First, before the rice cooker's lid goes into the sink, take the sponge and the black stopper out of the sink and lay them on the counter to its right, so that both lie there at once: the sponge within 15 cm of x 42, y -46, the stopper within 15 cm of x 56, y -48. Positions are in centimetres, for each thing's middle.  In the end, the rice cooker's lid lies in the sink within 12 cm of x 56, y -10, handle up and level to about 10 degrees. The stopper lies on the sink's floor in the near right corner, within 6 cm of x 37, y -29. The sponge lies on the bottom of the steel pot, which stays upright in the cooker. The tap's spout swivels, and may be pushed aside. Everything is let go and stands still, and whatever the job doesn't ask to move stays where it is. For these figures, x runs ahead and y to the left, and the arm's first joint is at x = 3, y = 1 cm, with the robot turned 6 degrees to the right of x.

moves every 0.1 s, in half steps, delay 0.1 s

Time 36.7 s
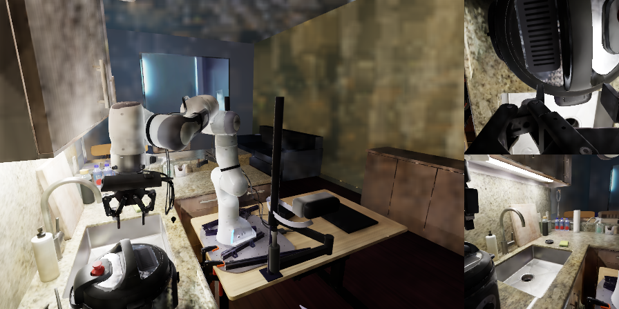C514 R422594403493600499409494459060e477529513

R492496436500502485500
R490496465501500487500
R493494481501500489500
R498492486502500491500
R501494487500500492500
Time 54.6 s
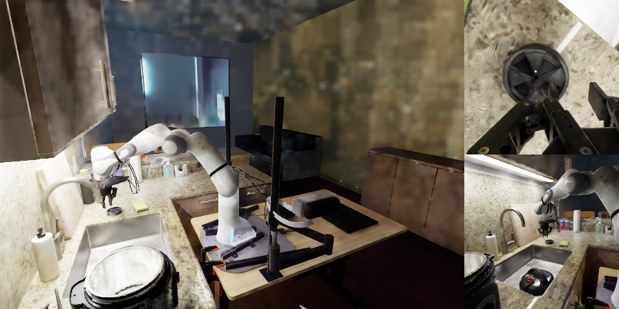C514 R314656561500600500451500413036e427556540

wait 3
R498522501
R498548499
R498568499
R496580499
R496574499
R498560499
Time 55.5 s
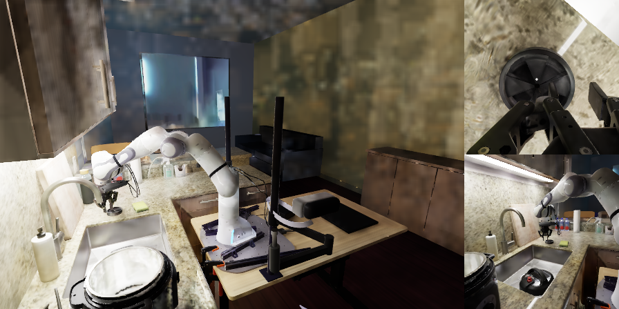C514 R314665562502600500451501413036e425558540

R497536497
R499516496
R498504494
R500500500500500500500
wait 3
R499498498
R499494496499500502500
R499494496499500502464
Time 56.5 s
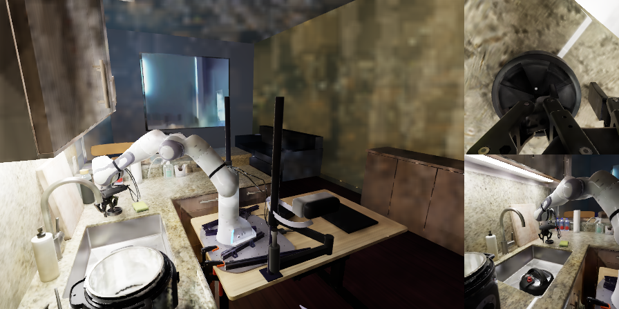C514 R314670562502600500450501413036e423561541

R499496496499500502464
R499496496499498502467
R499496496501498502477
R501496498501498502486
R501498498501498502491
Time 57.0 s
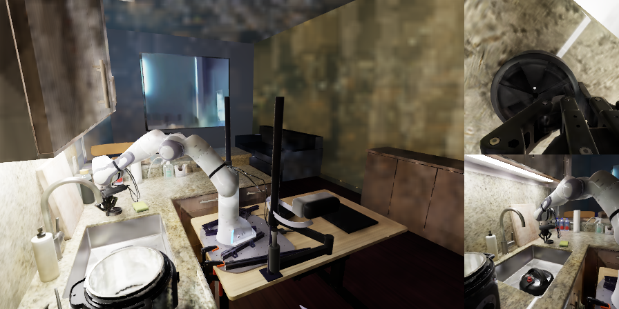C514 R313670562501600500450501413009e423561541

R501498498501498502491
R501498498501498502491
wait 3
R504500499
R504484499
R504468499
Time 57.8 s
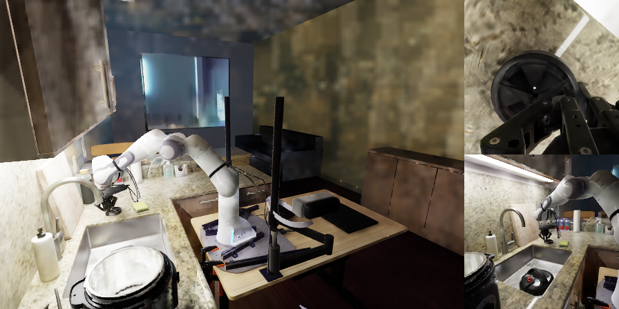C514 R313669561500600500450500413009e423560540

R504444499
R507422502
R509434504
R512454507
R512478507
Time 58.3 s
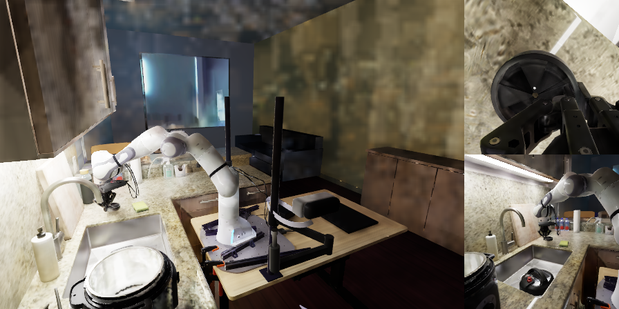C514 R312661560498600500451499413009e425557540

R513494509
R513500509500500494492
R511498509
R507496510
R503496510
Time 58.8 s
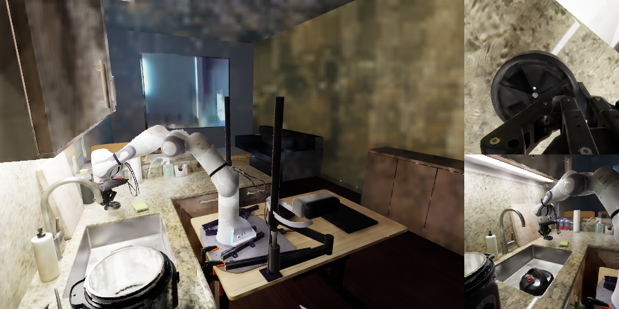C514 R313660560500600499451499413009e426556540

R498494509
R498494507
R495496506
R497498503
hold
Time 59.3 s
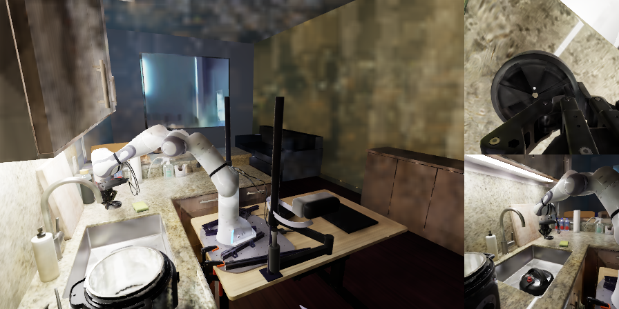C514 R314659561501600500451500413009e426556540

hold
R498502499
R498504499
R498502499
R498502499
R498502499
R498502499
R498502499
R520504490500506500492
R541504482500512500492
R580504467502524501492
R615498450502536501492
R650492430505546503492
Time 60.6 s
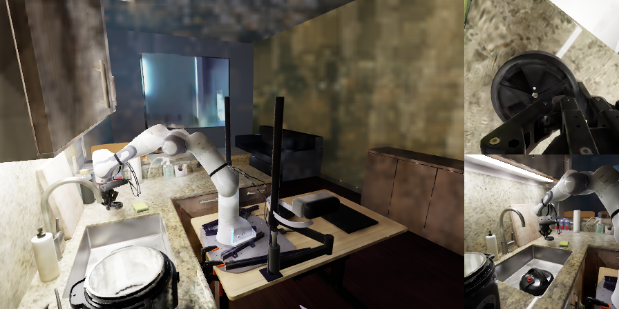C514 R317661560502600499447500415009e428554539

R676488418505554503492
R680494417506556505492
R677502420504556505492
R654526422502554506492
R632548424502554506492
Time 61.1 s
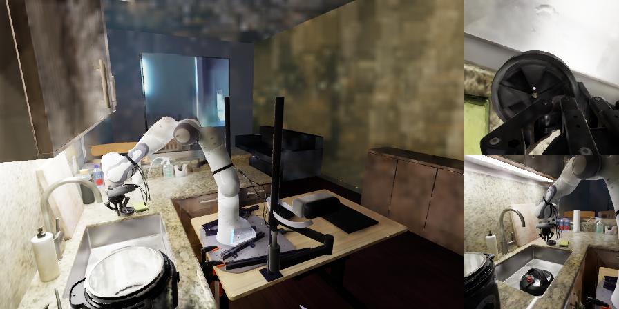C514 R340662545502600502425503434009e443540533

R607578430500552506492
R589602435499550504492
R574606460499540504492
R561602482499532504492
R555596524497522505492
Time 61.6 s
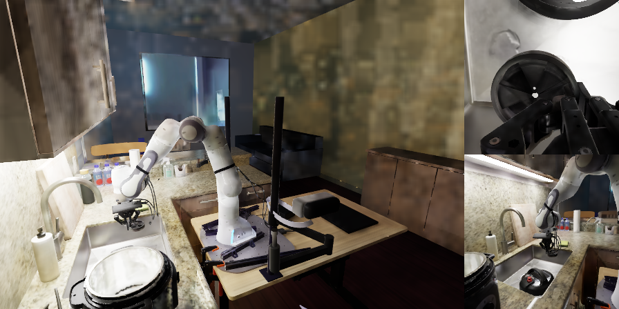C514 R357677533502600502411503454009e447538530

R553592553495514506492
R552590581495506506492
R551588596495500504492
R542584580
R531580556497500503492
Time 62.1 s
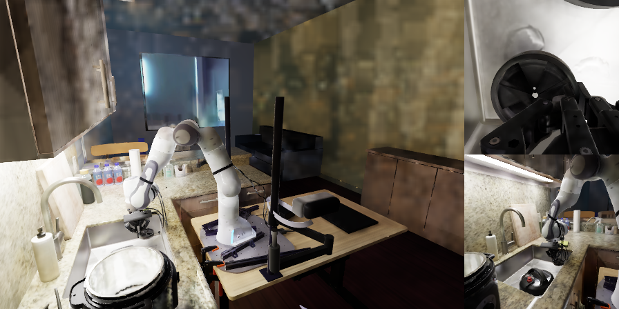C514 R365694543502600501410503457009e440542531

R518568526
R510560507497502505492
R504546499497502505492
R500536500497504505492
R497520505497506505492
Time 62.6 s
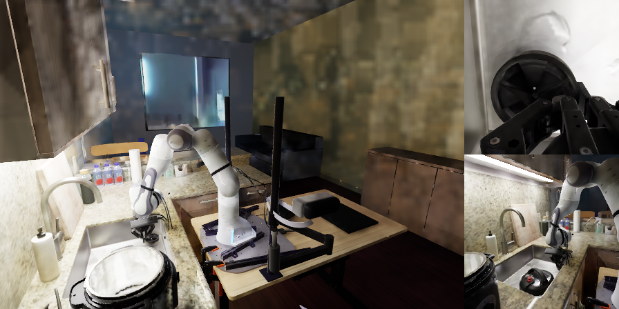C514 R369706548502600501411503455009e433548534

R498510507497506505492
R498502509497506505492
R500500508499506504492
R502500508499506504492
R502500506499506504492
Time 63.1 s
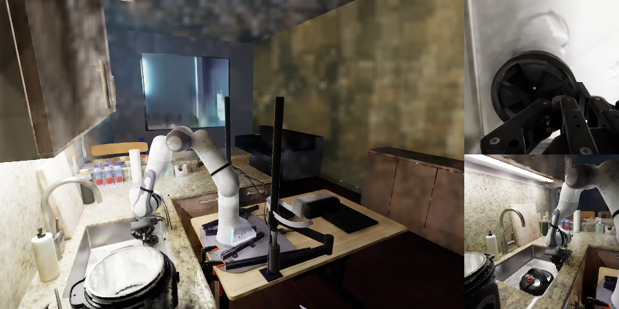C514 R368708548502600500411502455009e432550535

R504500505
R507500504
R507500504
R507500502
R504498501
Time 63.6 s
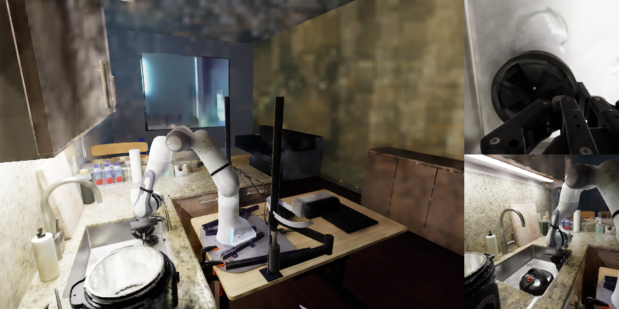C514 R368708548500600500410500457009e432550535

hold
hold
hold
hold
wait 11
R500500500500498500521
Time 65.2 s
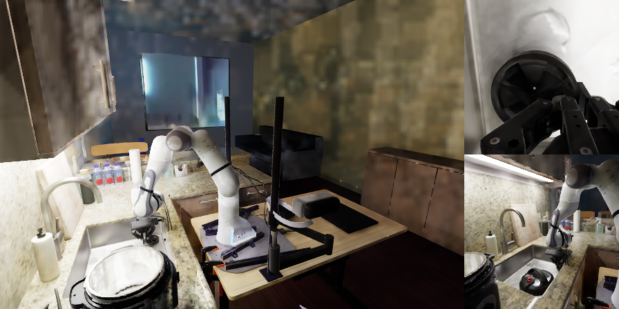C514 R368708548500600500410500457009e432549535

R500500500500498500521
R500500500500500500521
R500500500500500500512
hold
hold
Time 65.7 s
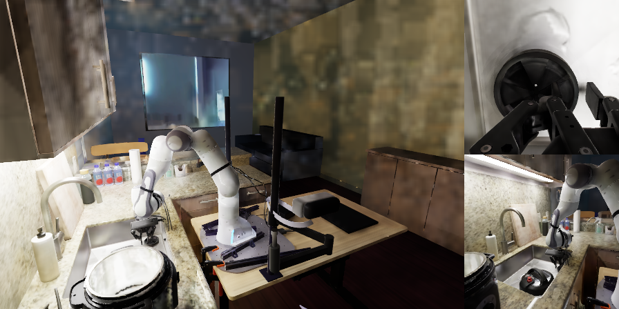C514 R368708548500600500410500457030e433549535

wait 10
R500476500
R500452500
R498422494
R497400490
R489386478503502497540
R482382466505504496540
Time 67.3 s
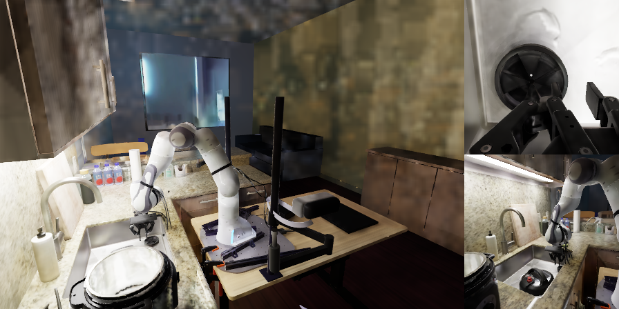C514 R366699548499600499410499457032e438544534

R484382480506504498540
R485386500506502498540
R485380550504496499537
R484374590503492497528
R472380627501486498519
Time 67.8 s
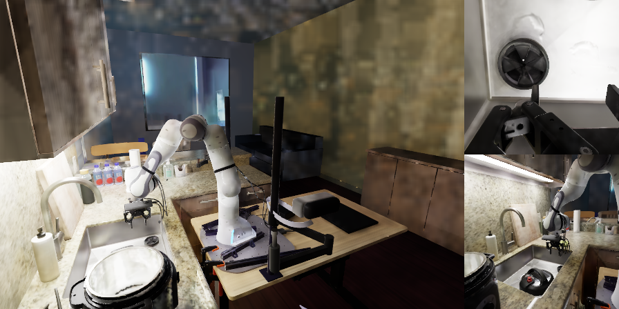C514 R363677547500600500410499456073e450535534

R460390651501482498510
R449414663501480498500
R439436665503478497500
R441460640503480497500
R440478617503482497500
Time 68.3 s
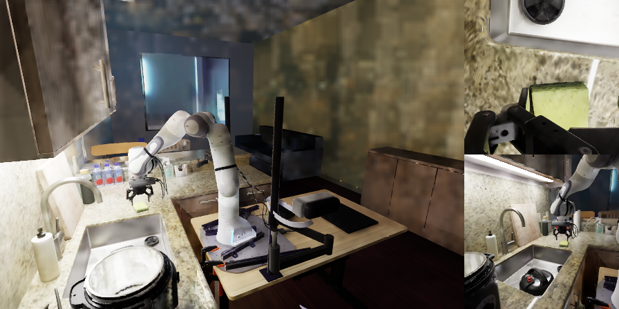C514 R358657573499600499415498447088e456532540

R450498573501488496500
R461510538501494496500
R471514515
R476514505
R482510503
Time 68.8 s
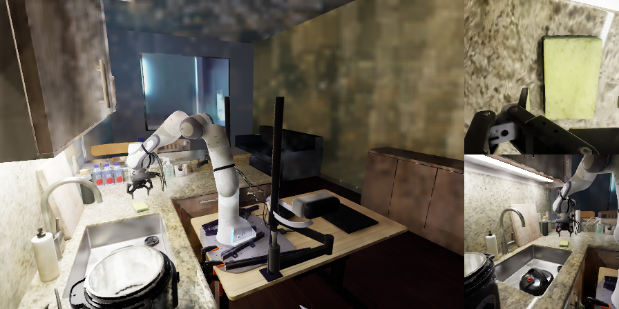C514 R353655585499600500418499442088e452535543

R482508503
R484506503
R488506501
R494504500
hold
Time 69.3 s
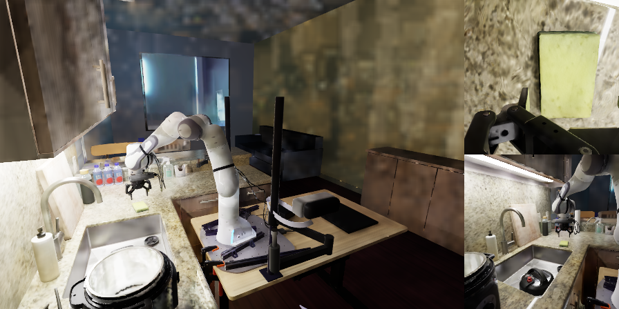C514 R351656585500600500419500442088e449536543

hold
R502498499
R504496501
R504496501
R504498501
R504498499
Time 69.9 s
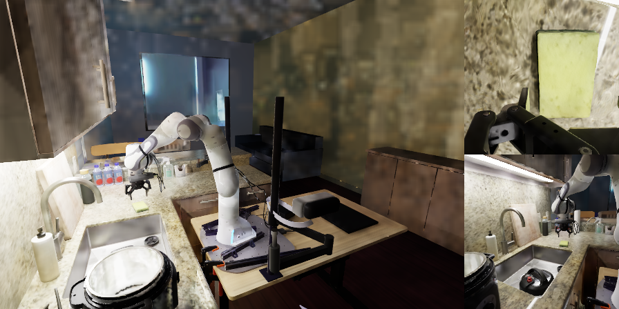C514 R351656586500600500419500442088e448537543

R503498497
R503498497
R503498497
R504498499
R504498499
R504522499498498501500
R504546499
R502566501
R497580505
R492578507
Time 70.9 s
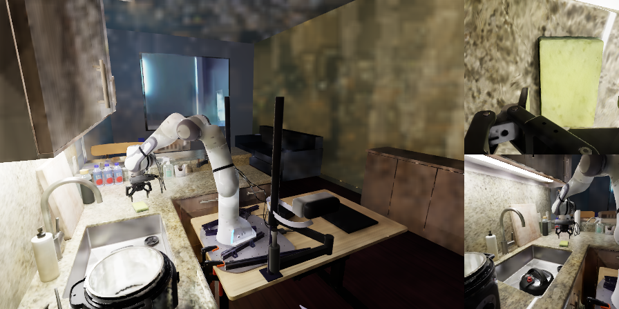C514 R352660585501600498419500442088e447537543

R490570507
R487548506
R487530504
R486518502
R486510502
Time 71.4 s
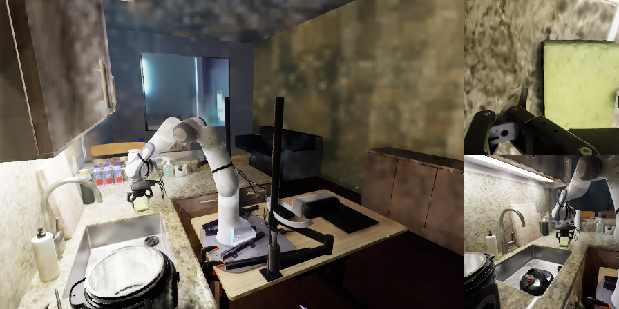C514 R352669585502600499419501442088e443540543

R488510503501498504460
R493508504501498502460
R497508505501500502460
R499504504500500500460
R501502502500500500460
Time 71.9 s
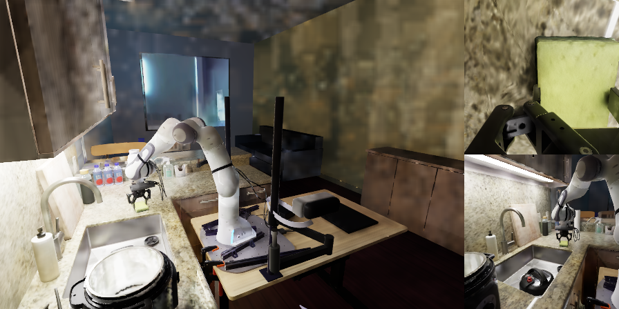C514 R351670585500600499419500441062e442541544

R501500502500500500460
R500500500500500500460
R500500500500500500460
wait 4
R500484500
R500468500
R500442500
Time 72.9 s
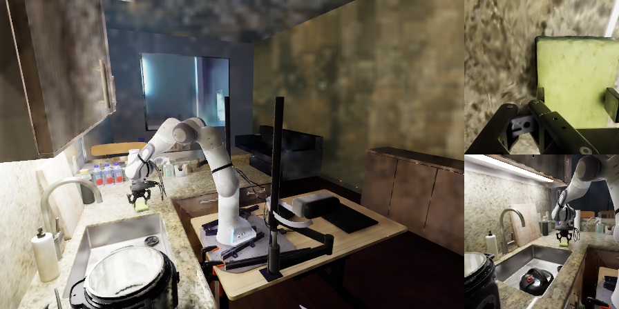C514 R351670586500600499419499441059e443541544

R502418499
R508426498
R513442501
R517464501
R520480503502500493490
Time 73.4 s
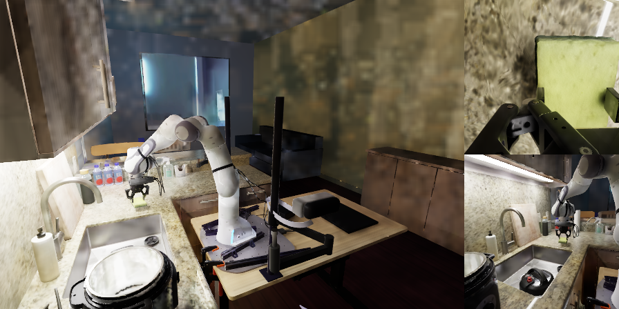C514 R348662585497600498419497441059e446539544

R520488505502500493490
R518488505502500493490
R514486504
R509486502
R504490499
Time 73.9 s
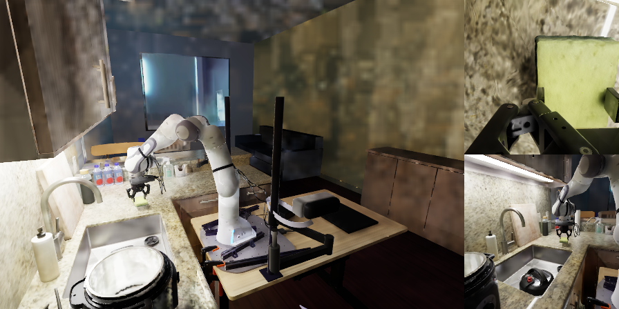C514 R351661586500600498420499440059e447538544

R501494498
hold
R499504496
R499504498
R500504500
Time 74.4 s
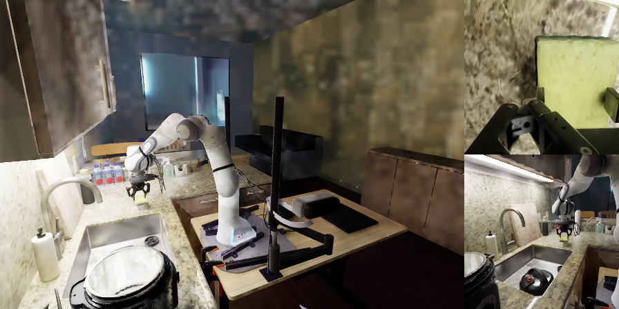C514 R351659585500600499419499441059e447537543

R501504502
R501504502
R500504500
R500504500
R500504500
R498504501
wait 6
R505492480
R511486459
R527472419501498502490
R544458387
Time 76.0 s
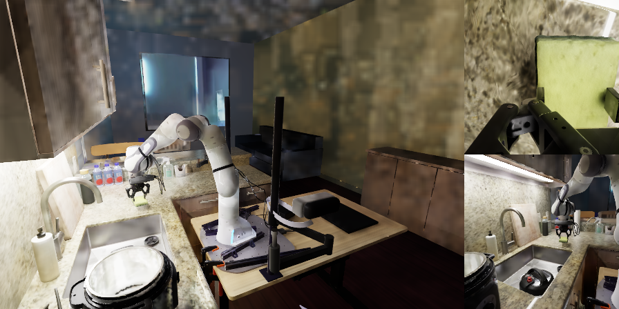C514 R351660583501600499420500441059e448537542

R562442355499498504490
R574432337499496504490
R582428331497496505490
R586428329
R590430335
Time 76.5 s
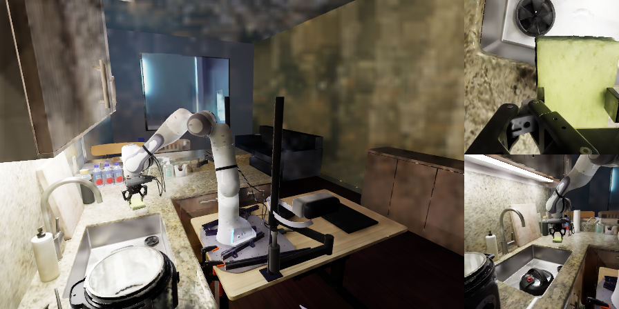C514 R358652557500600500421500439059e461530537

R591430338499498502490
R589432341
R587434342498498501490
R586436344498498501490
R585436346500496500490
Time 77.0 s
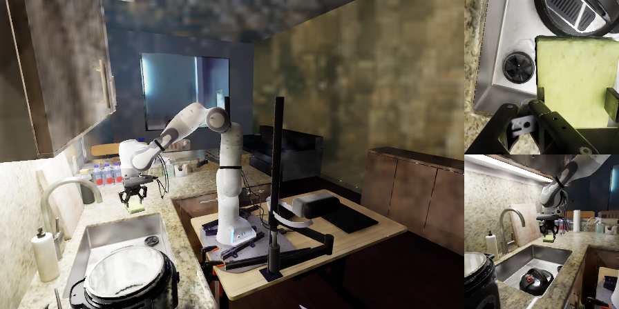C514 R370640525499600498422499437059e479526535

R583438347
R580438346500498500490
R578440346
R576440345498498501490
R573438343
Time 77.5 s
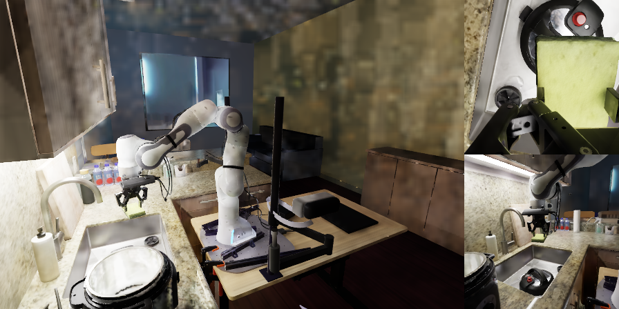C514 R382630495498600500425499434059e490525533

R570436340
R570436338495500497490
R569436334495500497490
R568440333494498495490
R566444331494498495490
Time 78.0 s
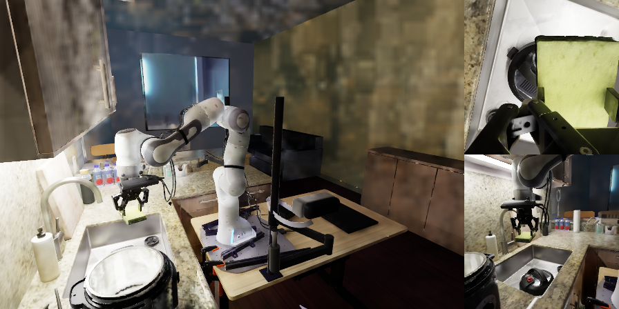C514 R394619465495600500426496433059e493525531

R563450330496498493490
R562456326496498493490
R562464324497498490490
R560470320498498492490
R559480321500498492490
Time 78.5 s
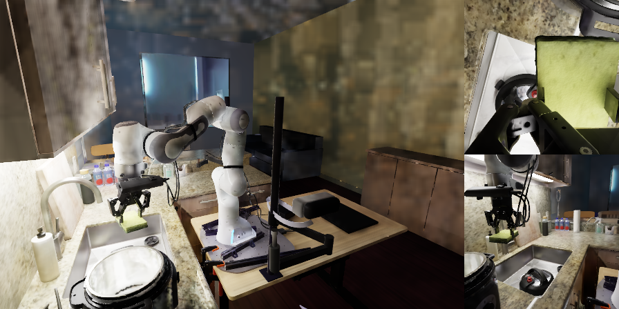C514 R407610435494600497428494431059e489525525

R554486320502498493490
R551498325503496495490
R548506326503496495490
R538514350503498495490
R531516370503498495490
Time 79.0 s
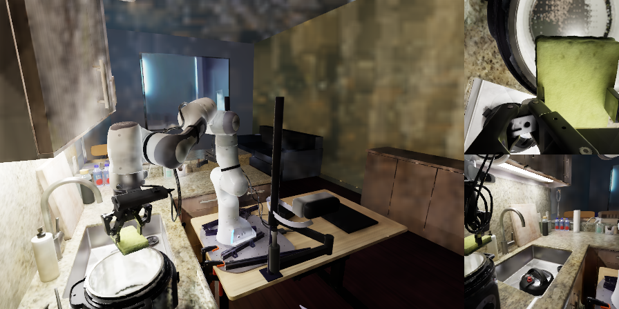C514 R419608404494600497430494429059e477529513

R515512416502500493490
R506504450502500493490
R500496477
R499490490
R503488495
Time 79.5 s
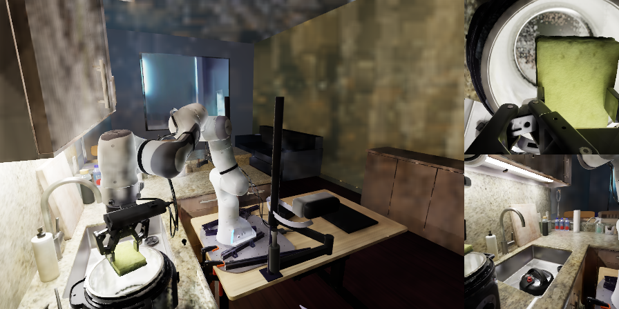C514 R421611391496600498430496429059e469534504

R505490496
R505492496
R503498497
hold
hold
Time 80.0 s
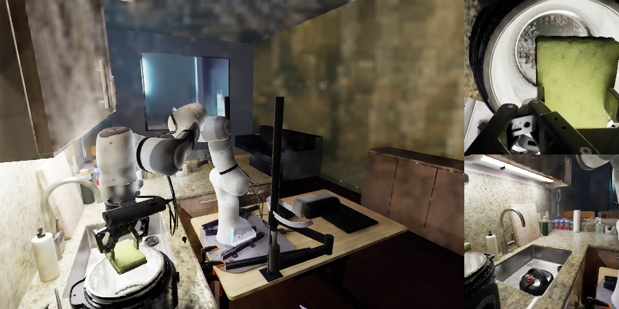C514 R422610391497600498430497428059e468535503

hold
hold
hold
hold
hold
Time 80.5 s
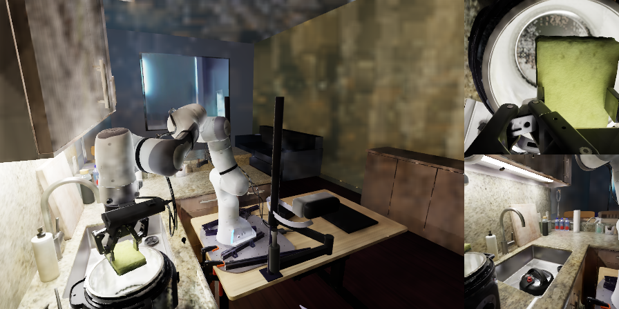C514 R421610391497600498430497429059e468535503

hold
R501516502
R502534501
R502564501
R502590499499500498490
R501610498
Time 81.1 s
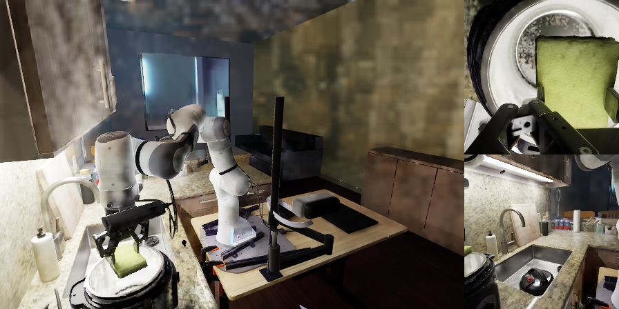C514 R422614391498600499430498428059e467536502

R500618500501500496490
R498620501
R496618501
R494608502
R495600504
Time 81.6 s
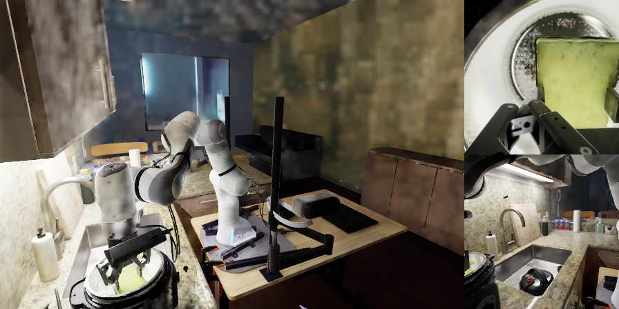C514 R422634390501600501430501428059e463539499

R497582503
R497566503
R497550503
R497538503
R497526503
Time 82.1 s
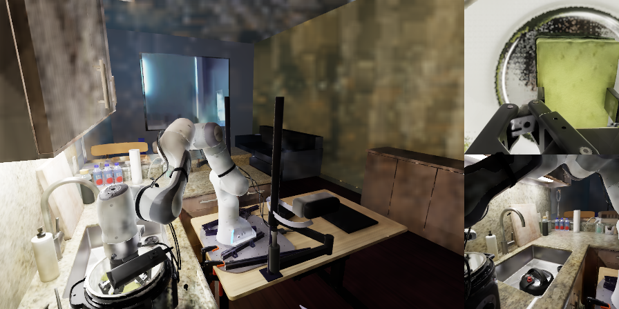C514 R422648390502600501430502428059e459542497

R499516502
R499510502
R499508502
R499506504
R499504504
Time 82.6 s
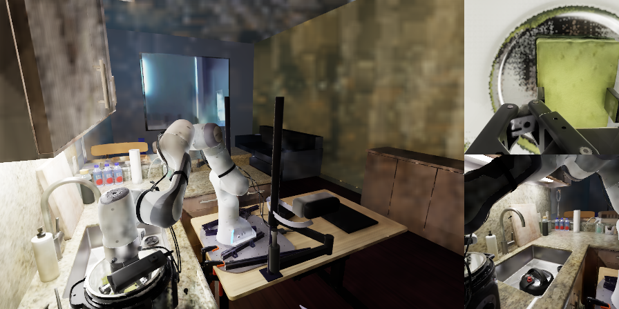C514 R422650390501600500430501428059e459542496

R500498506
R500494506
R500494506
R499494504
hold
